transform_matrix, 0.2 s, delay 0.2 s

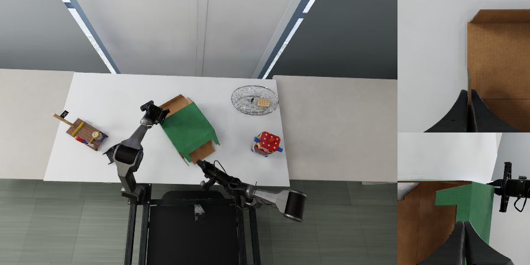R 157 -23 162, 54 73 -43, 26 34 90, 0. L 412 231 94, 19 14 -97, 58 -81 0, 3. Camera 0 0 1108, 32 -2 -95, 3 -100 3
right matrix: -0.802 0.258 0.539 0.157 0.598 0.340 0.726 -0.023 0.004 0.904 -0.426 0.162; gripper: 0.000
left matrix: 0.789 0.584 0.192 0.412 0.566 -0.812 0.143 0.231 0.240 -0.004 -0.971 0.094; gripper: 0.003

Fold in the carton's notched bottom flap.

right matrix: -0.801 0.257 0.540 0.157 0.598 0.339 0.726 -0.023 0.004 0.905 -0.425 0.162
left matrix: 0.831 0.519 0.199 0.416 0.484 -0.852 0.200 0.236 0.273 -0.070 -0.959 0.086; gripper: 0.000
